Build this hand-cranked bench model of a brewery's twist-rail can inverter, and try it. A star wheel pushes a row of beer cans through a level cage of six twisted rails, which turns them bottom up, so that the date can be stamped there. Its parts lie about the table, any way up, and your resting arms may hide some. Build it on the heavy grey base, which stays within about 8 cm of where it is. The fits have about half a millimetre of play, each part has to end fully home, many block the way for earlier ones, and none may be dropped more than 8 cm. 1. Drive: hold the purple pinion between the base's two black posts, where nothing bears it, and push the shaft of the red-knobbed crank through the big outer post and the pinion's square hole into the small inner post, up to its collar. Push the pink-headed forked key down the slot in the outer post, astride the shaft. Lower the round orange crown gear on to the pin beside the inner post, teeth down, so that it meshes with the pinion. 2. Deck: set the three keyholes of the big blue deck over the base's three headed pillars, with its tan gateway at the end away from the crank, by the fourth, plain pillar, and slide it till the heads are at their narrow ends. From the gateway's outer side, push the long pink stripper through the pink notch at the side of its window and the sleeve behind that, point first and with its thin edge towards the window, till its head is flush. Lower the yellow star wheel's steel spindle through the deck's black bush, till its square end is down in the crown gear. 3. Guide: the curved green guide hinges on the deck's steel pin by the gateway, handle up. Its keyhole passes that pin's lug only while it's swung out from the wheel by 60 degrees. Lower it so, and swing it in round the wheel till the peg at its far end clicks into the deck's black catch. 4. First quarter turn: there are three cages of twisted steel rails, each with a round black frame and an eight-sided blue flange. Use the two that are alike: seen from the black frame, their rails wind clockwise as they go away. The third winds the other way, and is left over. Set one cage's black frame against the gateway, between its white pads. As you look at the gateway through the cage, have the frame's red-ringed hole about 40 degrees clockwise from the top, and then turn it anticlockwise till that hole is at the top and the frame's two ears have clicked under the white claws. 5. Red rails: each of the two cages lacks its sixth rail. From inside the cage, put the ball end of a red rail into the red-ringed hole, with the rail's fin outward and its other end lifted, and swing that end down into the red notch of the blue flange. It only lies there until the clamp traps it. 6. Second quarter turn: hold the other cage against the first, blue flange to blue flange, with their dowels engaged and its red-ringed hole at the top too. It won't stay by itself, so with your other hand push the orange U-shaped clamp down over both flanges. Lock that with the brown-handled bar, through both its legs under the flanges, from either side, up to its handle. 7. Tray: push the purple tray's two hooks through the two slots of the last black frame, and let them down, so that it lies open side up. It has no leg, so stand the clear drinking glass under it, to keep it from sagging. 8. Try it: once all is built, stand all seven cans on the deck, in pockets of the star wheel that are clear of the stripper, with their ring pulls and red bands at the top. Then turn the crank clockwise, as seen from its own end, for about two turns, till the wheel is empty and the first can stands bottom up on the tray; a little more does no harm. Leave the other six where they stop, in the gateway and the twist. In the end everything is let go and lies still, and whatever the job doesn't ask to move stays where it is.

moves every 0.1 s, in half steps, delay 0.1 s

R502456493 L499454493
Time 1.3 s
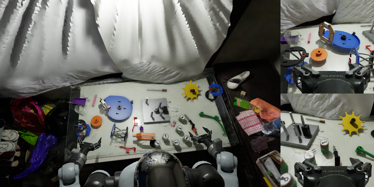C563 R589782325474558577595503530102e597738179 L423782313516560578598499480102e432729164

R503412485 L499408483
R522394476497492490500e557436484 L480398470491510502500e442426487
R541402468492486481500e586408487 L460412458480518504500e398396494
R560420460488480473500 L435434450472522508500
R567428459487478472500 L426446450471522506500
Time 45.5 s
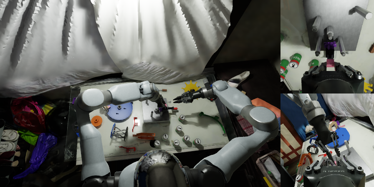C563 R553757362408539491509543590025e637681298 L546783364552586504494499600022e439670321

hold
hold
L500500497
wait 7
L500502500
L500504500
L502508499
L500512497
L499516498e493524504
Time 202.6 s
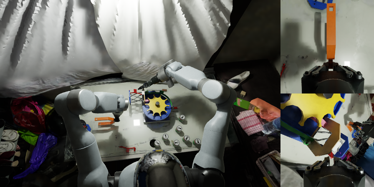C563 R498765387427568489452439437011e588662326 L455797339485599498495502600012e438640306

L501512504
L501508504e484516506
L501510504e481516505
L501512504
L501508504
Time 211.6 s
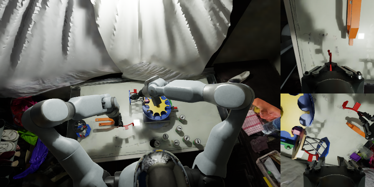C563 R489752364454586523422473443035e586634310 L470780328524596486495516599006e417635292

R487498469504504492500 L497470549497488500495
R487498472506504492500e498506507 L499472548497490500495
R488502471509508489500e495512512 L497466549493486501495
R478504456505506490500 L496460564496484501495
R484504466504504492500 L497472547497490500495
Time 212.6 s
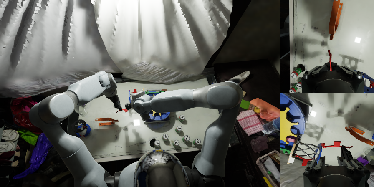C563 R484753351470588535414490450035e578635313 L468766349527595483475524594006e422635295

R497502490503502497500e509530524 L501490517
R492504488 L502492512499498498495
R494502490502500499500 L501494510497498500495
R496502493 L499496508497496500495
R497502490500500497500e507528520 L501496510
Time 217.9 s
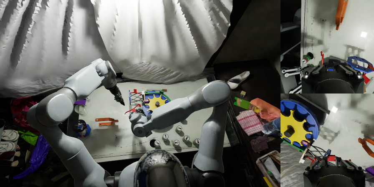C563 R496754343486582556417521448022e579650323 L476746349535591478477531592017e423631291

R545488485512496492490 L536472477497504490500
R547494494506496495490 L536478475497504490500
R565494503506500495490e541470474 L550474466494504487500
R575494505506500495490e545464467 L559468461494506484500
R549494503505498496490 L539480475497504490500
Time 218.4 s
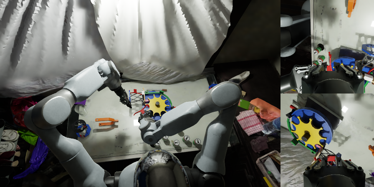C563 R512751341489577563420531449022e587644317 L489738340545585472486538592020e422630289

R550500510 L541486474495504488500
R558502519497500500490 L554486465493506485500
R572504523 L562486458491508484500
R548500517e555496472 L541492471494504490500
R546506521495504504490e559502468 L541496471495504488500
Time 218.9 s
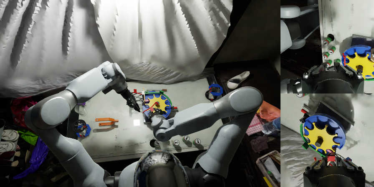C563 R524751345490577562420531448022e601643311 L500734334552578466494543590020e422631290

R553508531491502505490 L554496465494506487500
R566510538491506505490 L563498457491508484500
R546504529495506504490 L544498471495504488500e488520513
R541508530492504506490 L541500471494504490500e485522513
R543512542486502509490 L551496465494506487500
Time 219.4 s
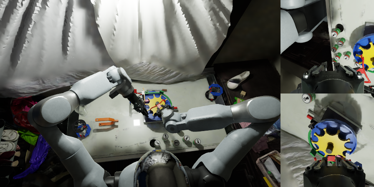C563 R535754351487581557419524447022e618646302 L513733326559570460503547588020e421634293

R558514553485508510490 L562496456491506484500
R540508542492506506490 L542496470495504488500
R538510542491506508490 L541500471495506488500
R540516545486504512490 L554496465494506487500
R552518558485508513490 L562498456493506485500
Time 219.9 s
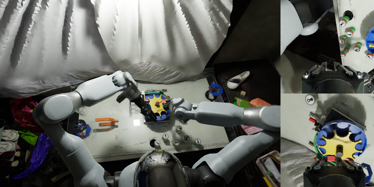C563 R546758362481586547416510447022e630653294 L527732317565560453515551585020e421639298

R536514540488506508490 L541498471495506488500e501524520
R538512542490506506490 L541498471494506490500e501528523
R542516546485504510490e502498496 L554496468494504487500
R553520560483508511490e496494501 L563494460491506484500
R542510546491506505490 L540498469494506490500
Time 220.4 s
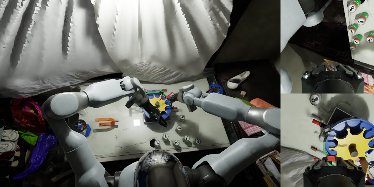C563 R553762371474589537414496449022e634656291 L539731309569550448524552582020e423645303

R521504522 L541498474495504488500
R504504502 L555492469494504484500
R502504499e483470501 L560494457490506482500
Re477462501 L541496471492504488500e505540525
R506500500 L543490477491502484500e498550525
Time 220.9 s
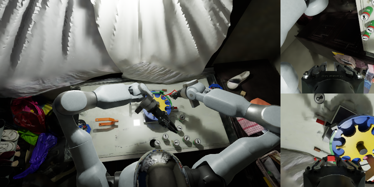C563 R557763375473590535413494451022e632654292 L552730301572538442535553577020e428652310

L555478475488500476500
L549482477488498479500
Re483476501 L542474488488494476500
Re480470501 L540462495483490470500
L531458500480488470500e478580514
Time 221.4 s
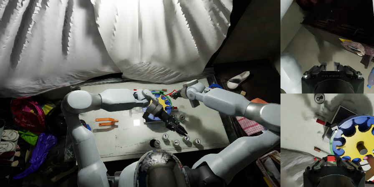C563 R557763375474590535413494451022e629649292 L564724296579516441544553573020e428665315

L524456506480486470500e474580509
L523452509479486468500
Re486482502 L524456506480486470500
Re483478501 L522456508480486470500
L522456508480486470500
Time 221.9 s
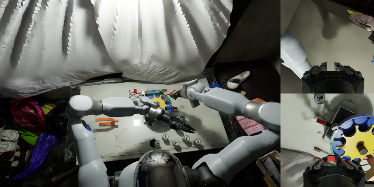C563 R557763375474590535413494451022e627646292 L571710298586479453551552569020e425684318

L514476504489492483500
L511478501490494485500e500546500
Re487486500 L514468507489490481500e503554500
Re486482502 L514476507486490483500
L507484502491496489500
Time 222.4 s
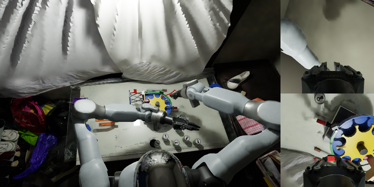C563 R557763375474590535413494451022e625644292 L575703300584460464553550568020e426697319

L506488500494498492500
L507484505494496490500
L508486506494494490500
Re490488501 L507490505494496492500
Re487486500 L507488505495496494500
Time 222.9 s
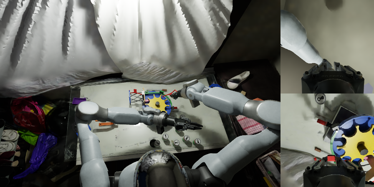C563 R557763375474590535413494451022e624643292 L576700300582452468555549567020e428703319

L507488505494496492500e503536495
L507488505494496492500e502542493
L503496503496498495500
hold
hold
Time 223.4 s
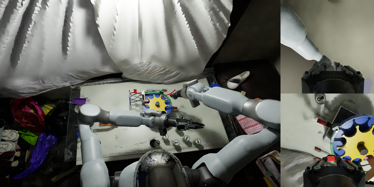C563 R557763375474590535413494451022e622641293 L577697301580446472556549566020e429710318

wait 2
L499488511492492488500
L500474521483484477500
L485482531477480475500
L467490541476478478500e484602453
L452504546477480482500e465600440
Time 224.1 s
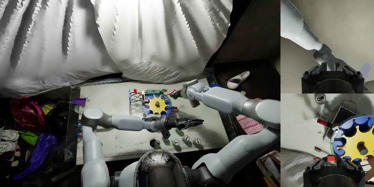C563 R557763375474590535413494451022e622641293 L574693307572431491555548568020e429722313

L445508549480482486500
L448508544485484489500
Re490490501 L450510543484484490500e468560443
Re489488499 L447514542484482490500e466568432
L442516546482482491500
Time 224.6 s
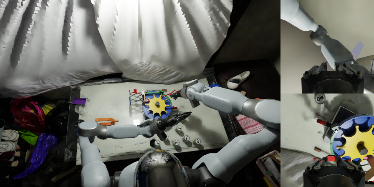C563 R557763375474590535413494451022e622640293 L562695318565425511550553569020e422738301

L462506529489490493500
L464506528489490493500e486540449
L453512540485486492500e484552435
L442518549482482491500
L463508531489488493500
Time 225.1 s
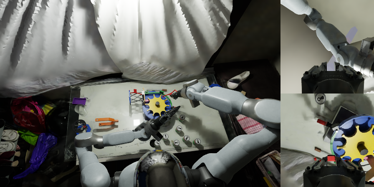C563 R557763375474590535413494451022e621640293 L550699329557423528545558568020e417749287

L462506527491490492500e494534450
L451512538487486490500e494544434
L442518546482482491500
L462510529490488495500
L464508528490490495500e501528452
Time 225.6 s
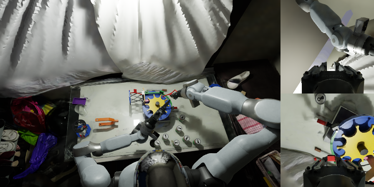C563 R557763375474590535413494451022e621639293 L539702338547423543540562567020e415756275

Re492492499 L451512541485486492500e507536437
Re492492499 L442516546483482489500
L464506528489490493500
L464508528490490495500e511522457
L450512540488486492500e519530442
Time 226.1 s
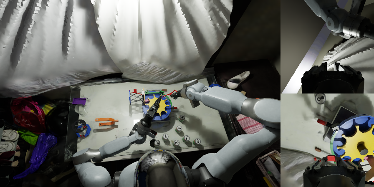C563 R557763375474590535413494451022e620639293 L527705348536426557536567565020e416762264

L442518546484482490500
L464510528489488493500
L462508527489490493500e521520456
L449512535485486492500e529526444
L439516539484482490500
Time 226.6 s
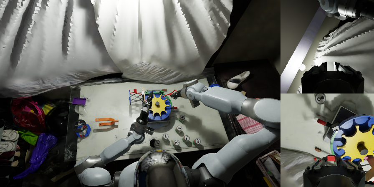C563 R557763375474590535413494451022e620639293 L514709358523432570532573560020e420768253

L463506521492488494500
L459508514490488495500e522516452
L441514513485484494500e527518433
L428518514482482491500
L455504506490490495500
